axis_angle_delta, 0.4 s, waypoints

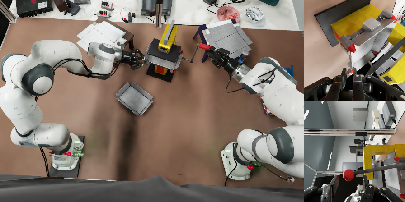R 507 -290 364, 64 77 -1, -1 -1 -100, 52. L 509 68 211, 10 -88 -47, 76 -24 61, 17. Camera -145 14 1286, 35 0 -94, 5 -100 2

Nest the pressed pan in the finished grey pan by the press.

right position: -5.9 -0.6 0.6; rotation: 0.12 -0.09 0.99 2.4; gripper: 5.2
left position: 0.4 -0.2 0.1; rotation: 0.85 0.51 0.14 0.8; gripper: 1.8
